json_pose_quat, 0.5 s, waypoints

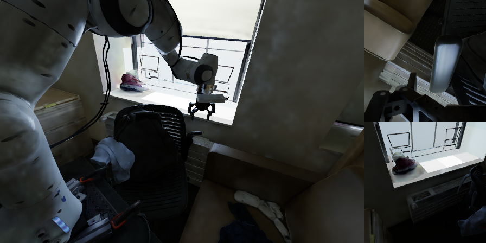R 695 -49 100, 0 1 -100, -74 67 0, 88. Camera 26 -420 498, 70 52 -48, 63 -78 7
{"arm": {"position": [0.695, -0.049, 0.100], "rotation": [0.001, -0.405, 0.914, 0.003], "gripper": 0.088}}

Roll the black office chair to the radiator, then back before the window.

{"arm": {"position": [0.688, -0.036, 0.008], "rotation": [-0.002, -0.412, 0.911, 0.001]}}
